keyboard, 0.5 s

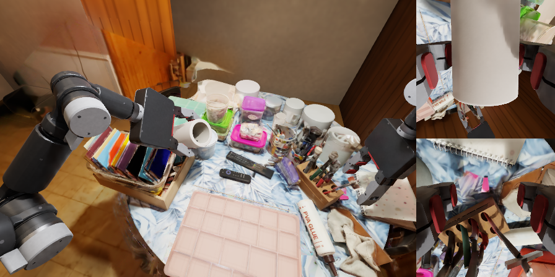R 524 630 376, 1 100 0, -12 1 -99, 106. L -52 504 506, 48 76 45, 10 -55 83, 86. Base. Camera 729, 0 71 70, 100 1 0

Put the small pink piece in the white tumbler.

R> d1 f11 e1 x62 L> x4
